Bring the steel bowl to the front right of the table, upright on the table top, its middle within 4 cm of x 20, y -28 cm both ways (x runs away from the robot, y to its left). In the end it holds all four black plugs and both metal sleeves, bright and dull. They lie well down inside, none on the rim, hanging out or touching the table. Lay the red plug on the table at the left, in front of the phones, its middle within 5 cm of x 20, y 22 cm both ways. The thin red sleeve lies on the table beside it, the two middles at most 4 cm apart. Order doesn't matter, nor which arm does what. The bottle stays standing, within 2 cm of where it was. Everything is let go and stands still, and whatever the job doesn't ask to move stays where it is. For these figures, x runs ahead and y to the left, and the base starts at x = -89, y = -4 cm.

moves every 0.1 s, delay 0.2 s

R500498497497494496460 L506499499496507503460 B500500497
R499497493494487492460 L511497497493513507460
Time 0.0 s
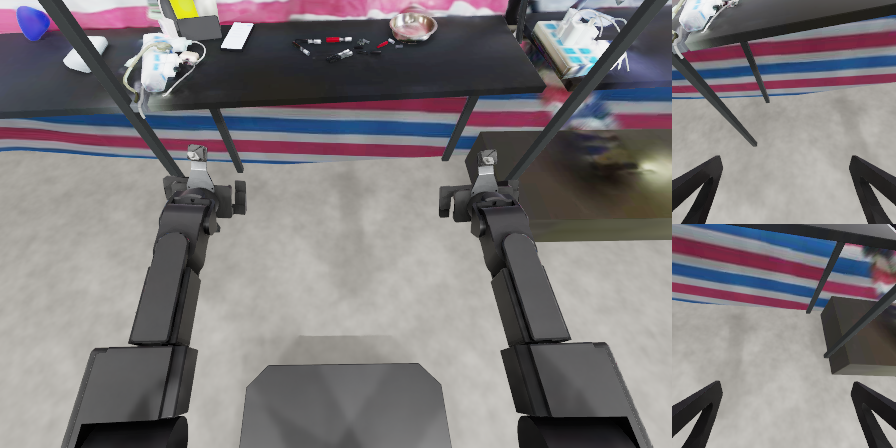C561 R570634347510555583599485499099e578607230 L434629349491552585599515501099e428607231

R505491492494484489462 L512491498493515509460
R507488490494485489483 L514486499494515509468
R502489488494484490500 L523483501494516508484
R499488486494484490500 L528484499494516507500
R502488484494484490500 L529484498495516507500
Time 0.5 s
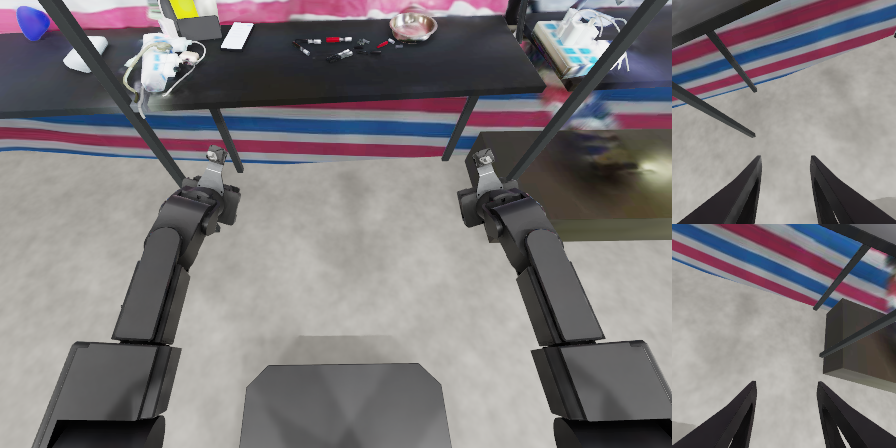C561 R570632343500564577594473522046e588604230 L442631345503565576594524476035e422605233

R501488482494484490500 L529486497494517508500
R503489480494484489500 L529486497494517508500
R500488478494484490500 L529486498494516508500
R501489477493484490500 L530488497494516508500
R500489477493484490500 L531489497494516507500
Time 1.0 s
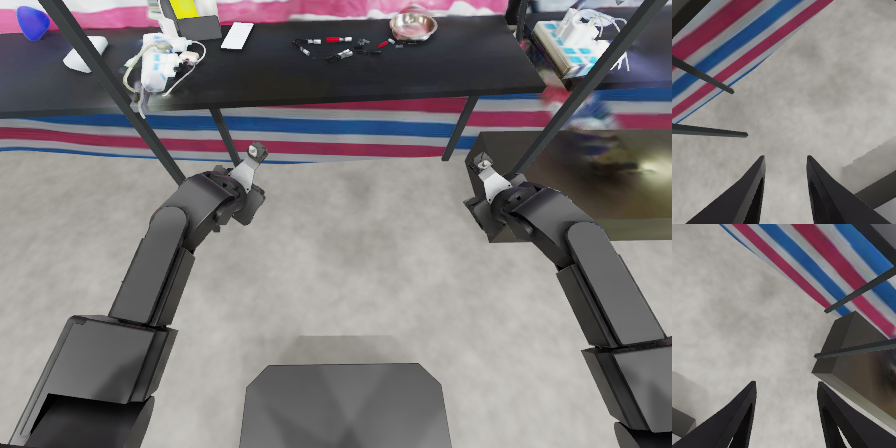C561 R570627335492573568578462550046e602596230 L457628341514577562579529446032e418602241

R502490478494484489500 L530490497493516507500
R501489479494483490500 L530492497493516508500
R502490479493484490500 L532494498493515508500
R502489481494484489500 L535497496492515507500
R501489483495484490500 L536498495491516506500
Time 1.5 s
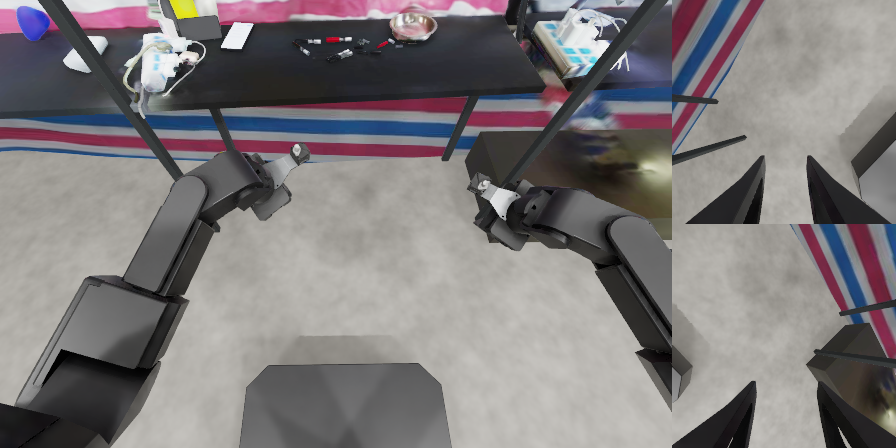C561 R570625323488584553553460575046e614587230 L471625337516588545555530422032e419598253

R501491483495484490500 L533498496491516507500
R502492485494484489500 L532500497492515507500e511484535
R501493487494484490500 L533500496492515507500e510481536
R501494494498490494500 L517501498495510506500
R502496494497491494500 L516500500496509504500
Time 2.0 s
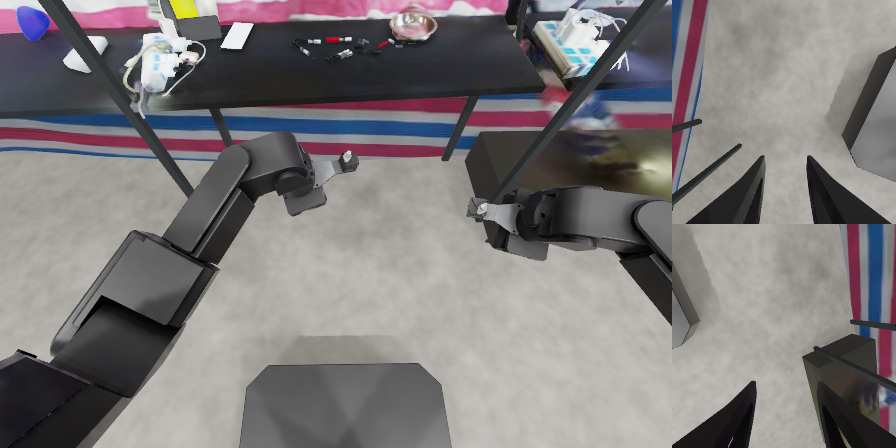C561 R570623314490591539523464590046e621579234 L488625333515596525527521406032e426594267

R502497491495489493500 L517502496494510506500
R502495495496490494500 L519500499495509505500e505477530
R505496496497491493500 L518498500495509503500e502473532
R504498496496491493500 L503500502497510508500
R504498496496493495500 L499502502496507507500
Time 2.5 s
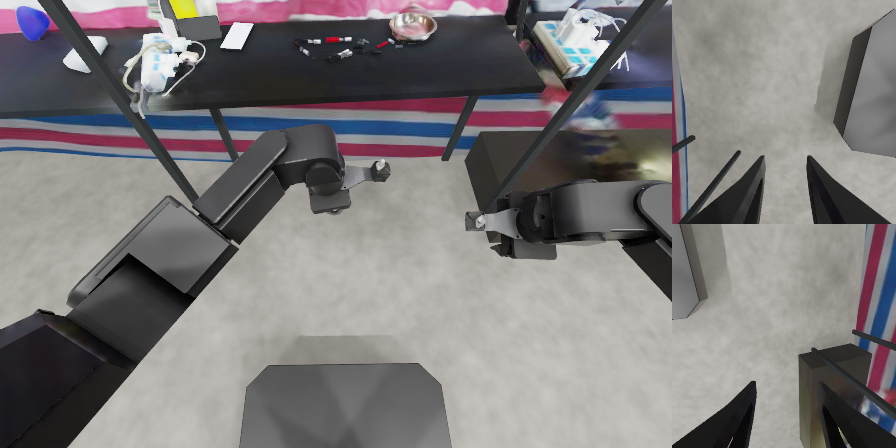C561 R569621310493594532503468595046e624575240 L499626330512598513509512401032e430587279

R505498498497494495500 L504502500495506504500e502479520
R507500498498497496500 L505499502498504503500e500478520
R506500500e506488506 L501498505499506505500
R507500500e507488505 L501500501496508505500
R508499500499499497500 L502501501494508506500
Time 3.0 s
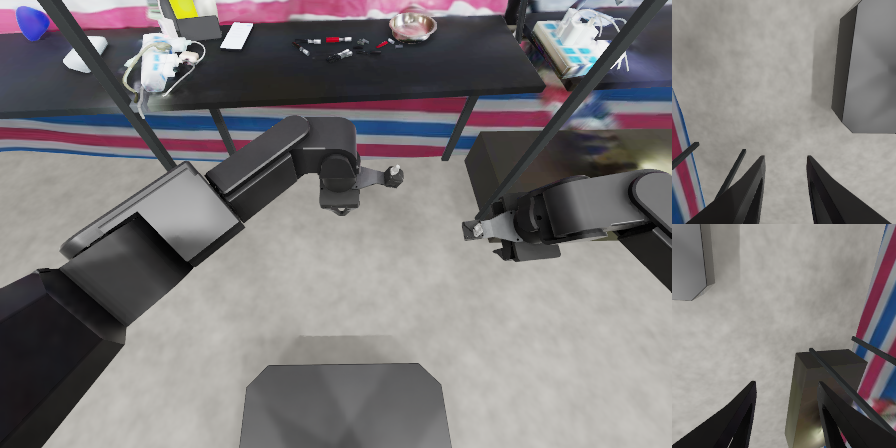C561 R568621309495596528491472596046e624573244 L501626330506600506495506400032e432578289

R505499501 L507498502496506504500e508473522
R504500501 L504497505500503502500e503479516
R504500500 L496497505502501503500
R503500500 L495500503
R502499500 L497500501
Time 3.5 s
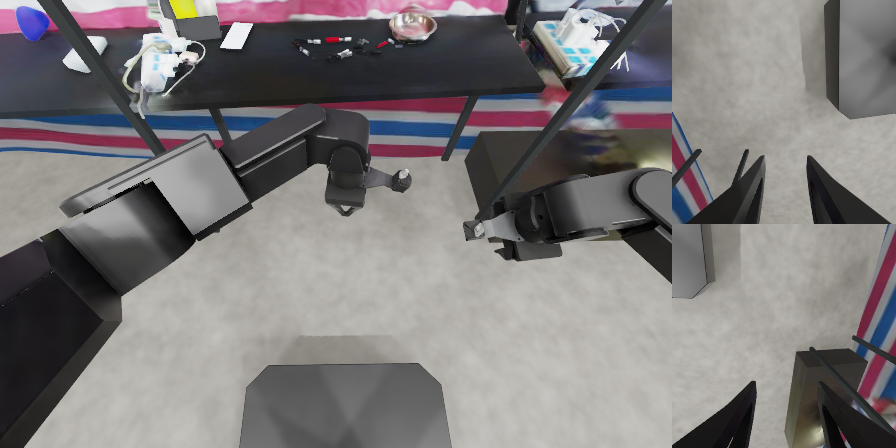C561 R569621309496596527491472596046e626570245 L503626329501600500485500401032e435570296

R501500500 L497500501
L497501500
L497501501
L498500501
hold
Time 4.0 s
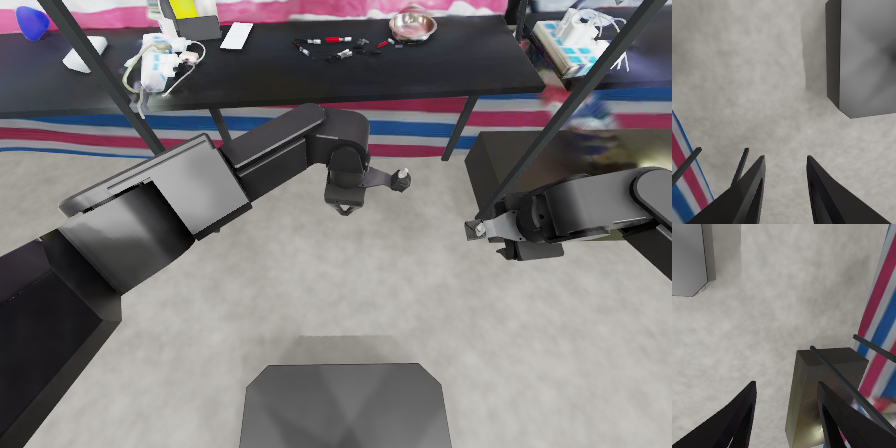C561 R570621309497596527491473596046e626570245 L503626330500600500485500401032e435570296

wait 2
B505499500
B510499501
B515498502
B519497502
B520497502
B520496502
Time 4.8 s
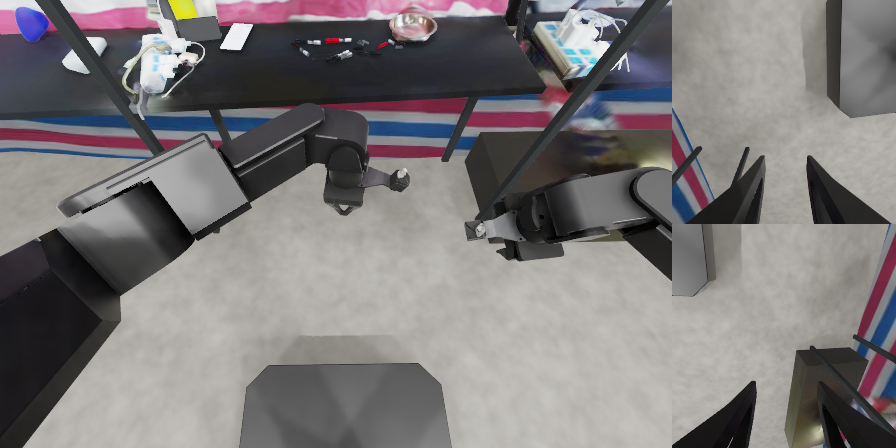C560 R572619312497596527489473596046e628568250 L503625332500600500488500401032e436568297

B520496502
B520496502
B520496502
B521496502
B521496503
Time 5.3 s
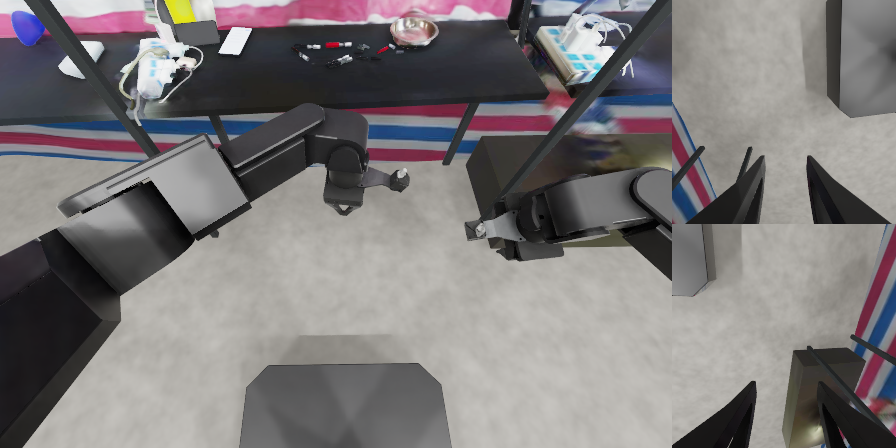C561 R569620315497596527489473596046e626569251 L502626335500600500487500401032e434569300

B521496503
B521496503
B520496502
B520496502
B520496502
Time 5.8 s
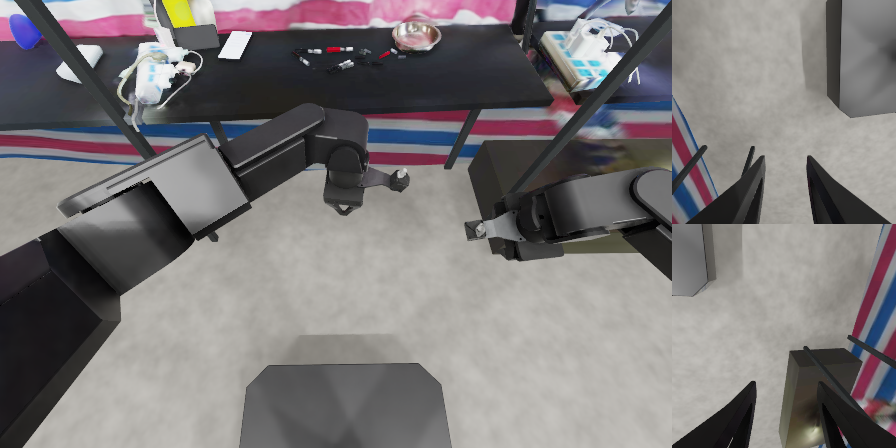C561 R574620314497596527490473596046e630569250 L506625334500600500486500401032e438569300

B520496503
B520496503
B520496503
B520496502
B520496502
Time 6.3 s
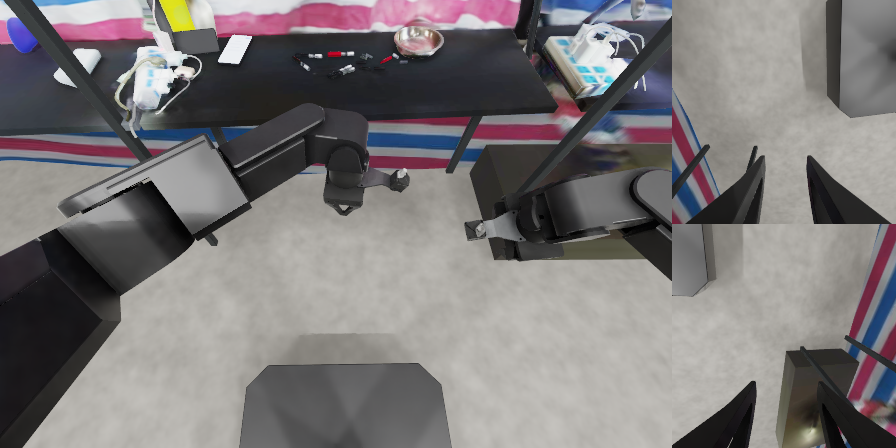C560 R571621312497596527489473596046e628570249 L504626332500600500487500401032e436570298

B520496502
B521496503
B521496503
B521496503
B520496502
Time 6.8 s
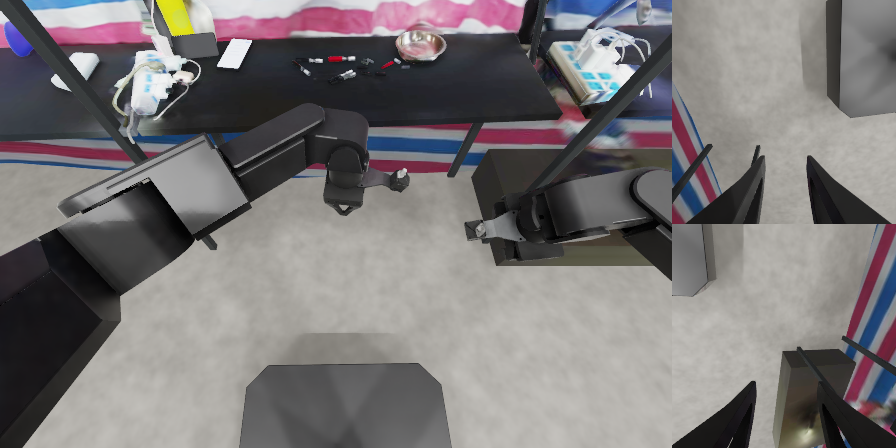C560 R567620311497596527490473596046e623568248 L499625332500600500486500401032e432568297

B520496502
B520496502
B520496503
B520496503
B520496503
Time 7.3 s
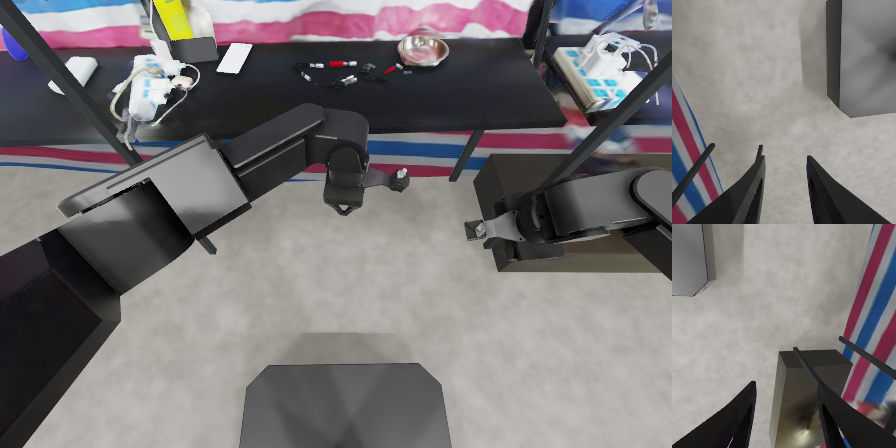C560 R571620313497596527489473596046e628569250 L503625333500600500487500401032e435569298

B520496502
B520496502
B521496502
B521496503
B521496503
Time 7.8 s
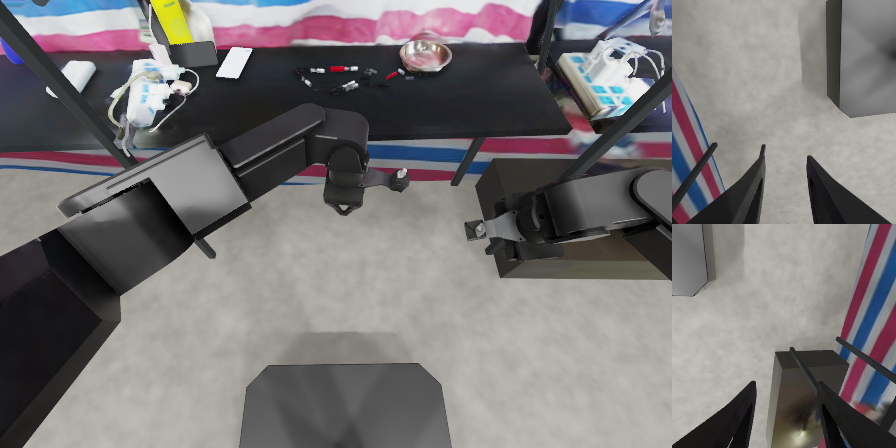C561 R570621311497596527489473596046e627570248 L502627331500600500487500401032e435570296

B520495503
B520495503
B520495502
B520496502
B520496502
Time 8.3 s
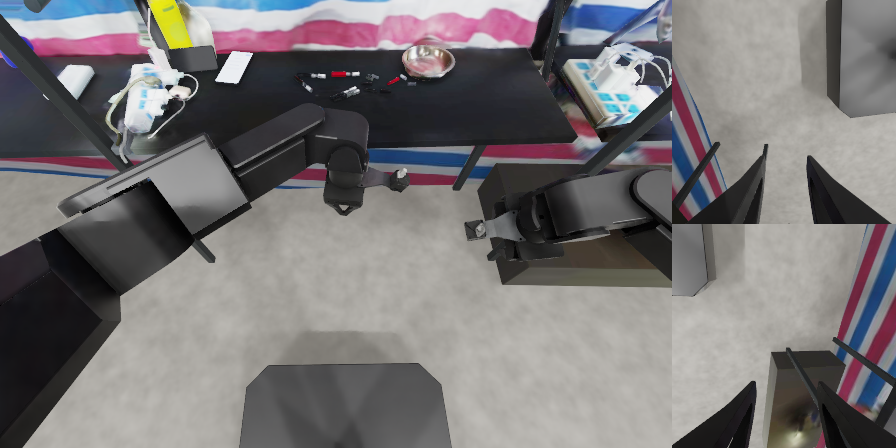C560 R573619313497596527489473596046e629568250 L505624333500600500487500401032e437568298

B520496502
B520496503
B520496503
B521496502
B521496502
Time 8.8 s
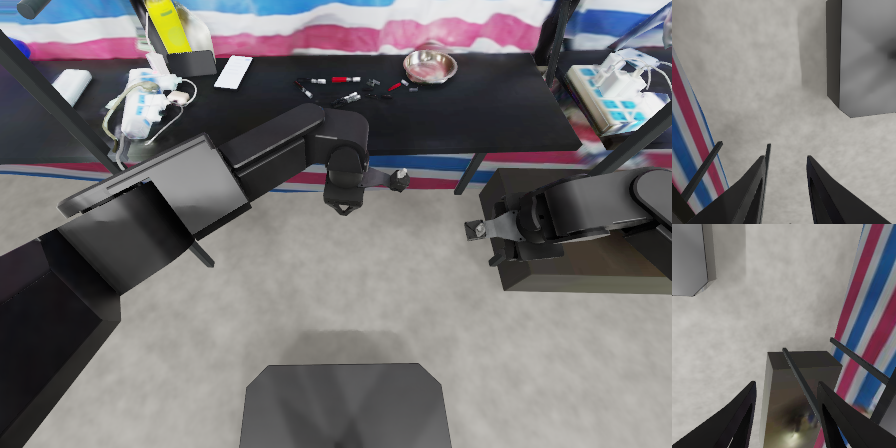C560 R572621313497596527490473596046e628569250 L504626334500600500486500401032e436569300

B521496503
B520496503
B520496503
B520496502
B520496502
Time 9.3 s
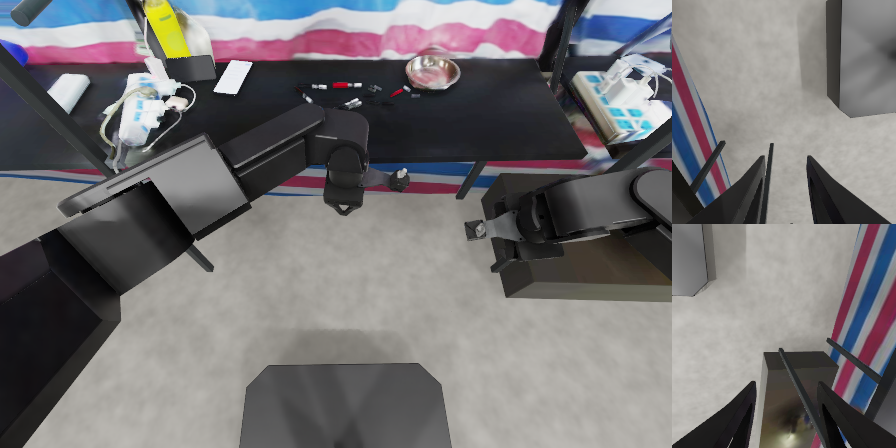C561 R572626311497596527489473596046e629575248 L504632331500600500487500401032e437575296

B520496502
B520496503
B520496503
B520496503
B521496502
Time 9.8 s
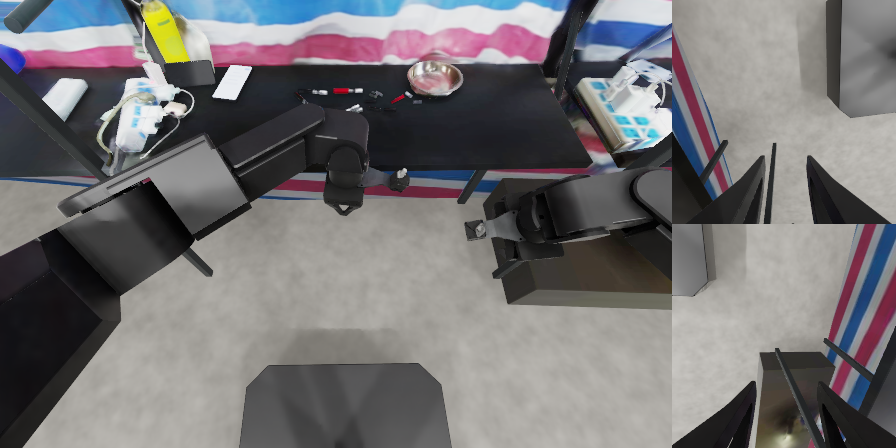C560 R576623310497596527489473596046e633571247 L508628330500600500487500401032e441571295

B521496502
B521496502
B520496503
B520496503
B520496503
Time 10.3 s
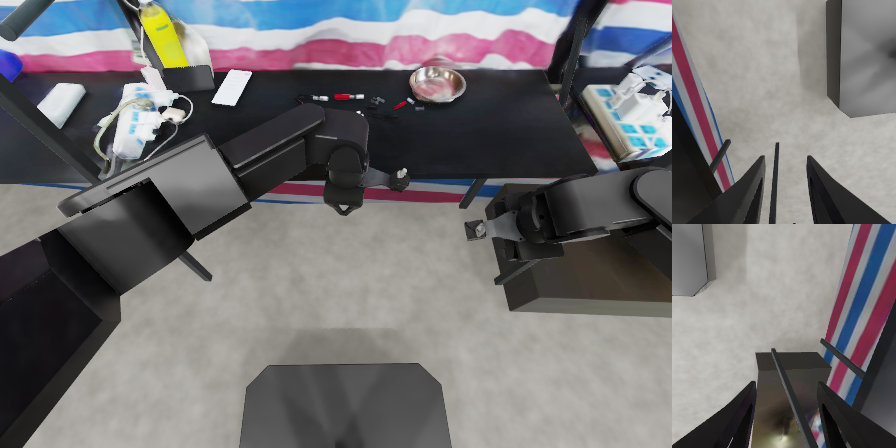C561 R570623310497596527488473596046e627572248 L502628330500600500488500401032e434572294

B520496503
B520496502
B520496502
B520496502
B520496502
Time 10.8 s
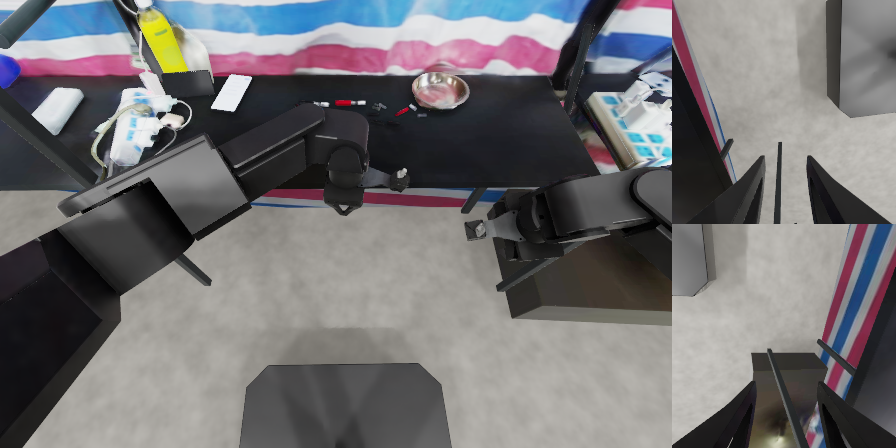C560 R576620311497596527489473596046e633569248 L508625331500600500487500401032e440569297

B520495503
B520495503
B520495503
B521496502
B521496502
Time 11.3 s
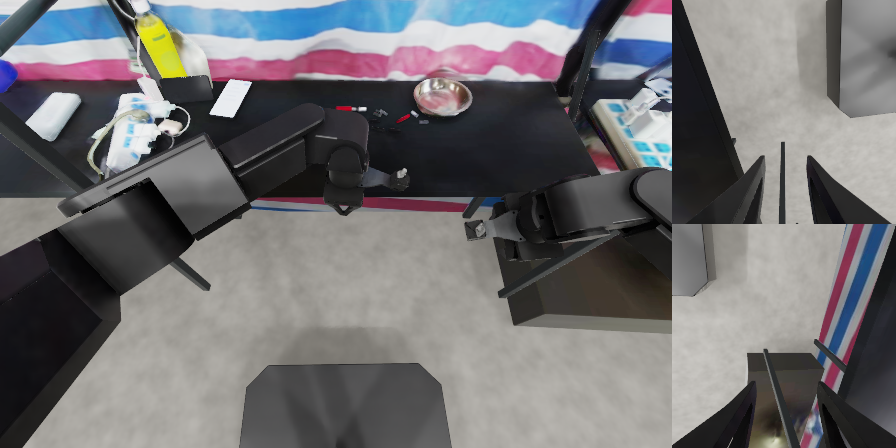C560 R568623313497596527489473596046e625572250 L500629333500600500487500401032e433572298

B521496502
B520496503
B520496503
B520496503
B520496502
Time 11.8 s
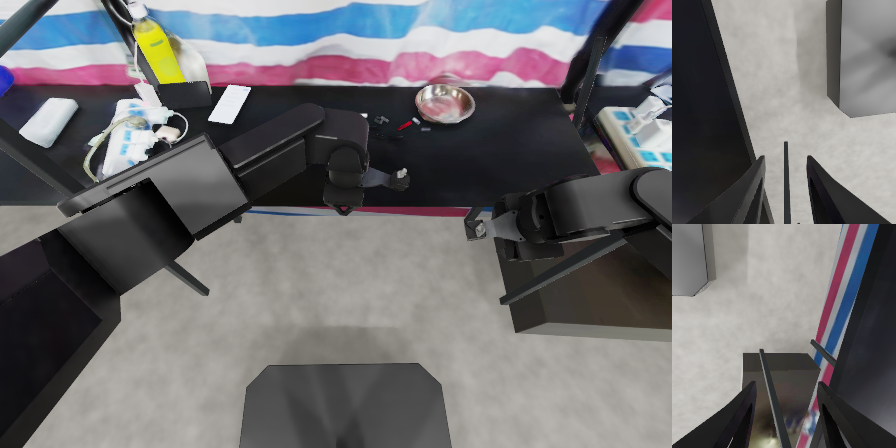C561 R572621312497596527489473596046e629570249 L504627332500600500487500401032e437570297

B520496502
B520496502
B520496503
B520496503
B520496503
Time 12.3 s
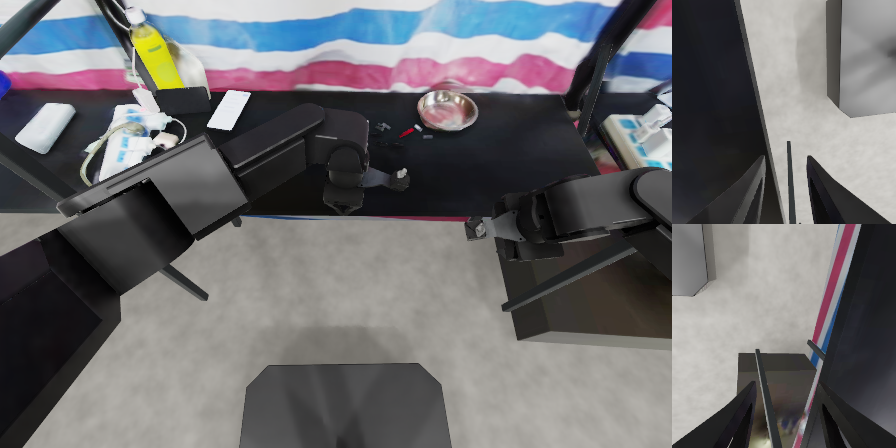C561 R572622315496596527488473596046e629571253 L503628334500600500488500401032e436571298

B520496503
B520496502
B520496502
B521496502
B521496502
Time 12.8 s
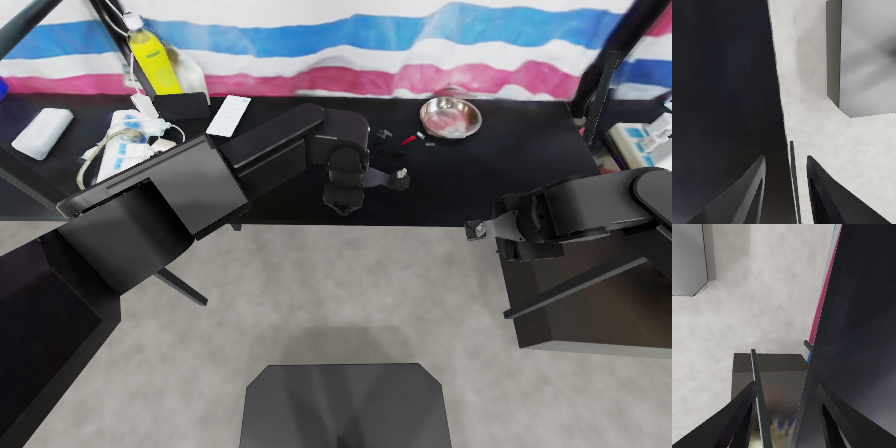C561 R575620313497596527489473596046e631569250 L507625334500600500487500401032e439569299

B521496503
B520496503
B520496503
B520495502
B520495502
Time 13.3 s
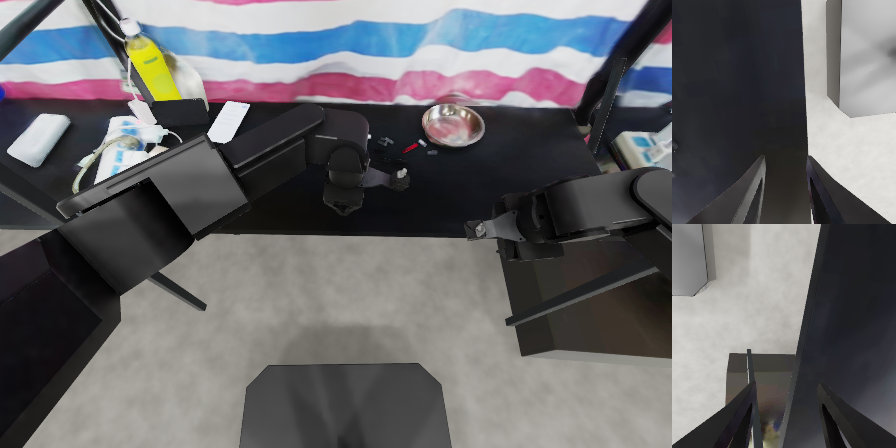C561 R573622310497596527490473596046e629571247 L505627330500600500486500401032e437571296

B520495502
B520496503
B520496503
B520496502
B520496502
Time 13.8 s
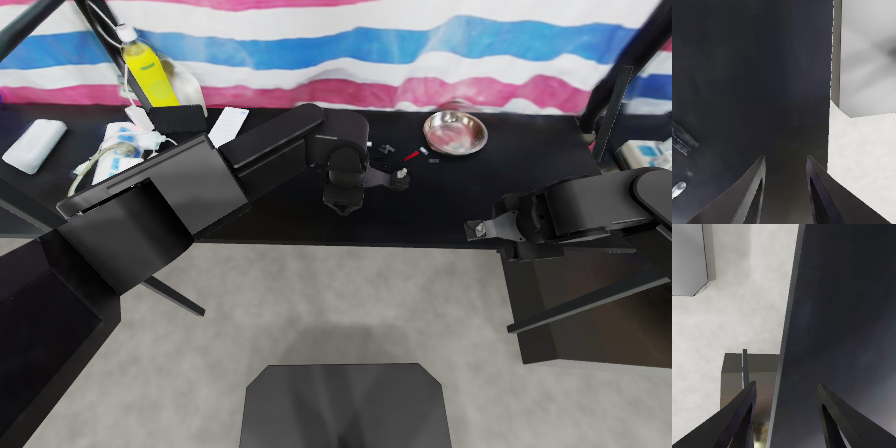C560 R572621312497596527489473596046e629570249 L504626332500600500487500401032e437570297

B520496502
B520496503
B520496503
B521496503
B521496502
